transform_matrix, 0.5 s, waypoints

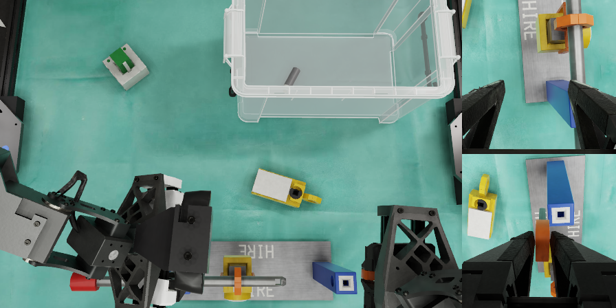R -185 -159 226, 2 1 -100, -100 8 -2, 9. L -161 55 179, -13 -52 -85, -99 6 12, 51. Camera -132 2 687, 19 1 -98, 1 -100 -1
right matrix: -0.075 -0.997 0.019 -0.185 -0.997 0.075 0.007 -0.159 -0.008 -0.018 -1.000 0.226; gripper: 0.009
left matrix: 0.012 -0.991 -0.132 -0.161 -0.855 0.058 -0.516 0.055 0.519 0.119 -0.846 0.179; gripper: 0.051

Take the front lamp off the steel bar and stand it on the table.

right matrix: 0.015 -1.000 0.022 -0.199 -1.000 -0.015 0.003 -0.146 -0.002 -0.022 -1.000 0.218; gripper: 0.000
left matrix: 0.006 -1.000 0.001 -0.205 -0.924 -0.006 -0.383 0.013 0.383 0.001 -0.924 0.173; gripper: 0.052
